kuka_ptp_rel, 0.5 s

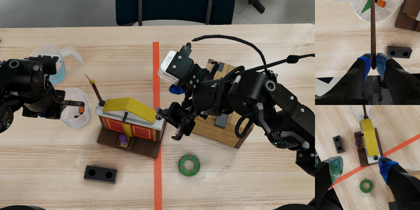R joints 44 45 -45 118 69 5 -66, 279 -15 292, 30 63 -72, 89 -46 -4, 47. L joints -55 -57 63 92 -70 26 81, 298 232 186, 10 3 -100, -8 -100 -3, 7. Camera 1 2 865, 43 0 -90, 0 -100 0

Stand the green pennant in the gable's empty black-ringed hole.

R: GRIP(48.3)
L: PTP_REL {A1 -1.99, A2 -1.34, A3 0.20, A4 1.87, A5 -0.78, A6 0.63, A7 1.92}
L: GRIP(0.0)
